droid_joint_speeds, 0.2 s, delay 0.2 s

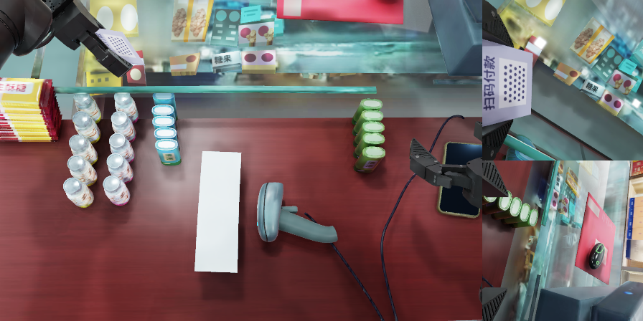R joints 4 -16 -21 -139 9 74 47, 485 -349 148, 79 21 -58, 26 -97 1, 108. L joints 83 162 54 -32 70 32 -54, 666 211 105, 20 -28 -94, -82 -57 0, 88. Camera 149 2 868, 37 -3 -93, -1 -100 2

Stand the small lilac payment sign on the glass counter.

[0.09, -0.17, -0.01, 0.00, -0.51, -0.17, -0.35, 0.00, 0.00, 0.00, 0.00, 0.00, 0.00, 0.00, 0.00, 0.28]
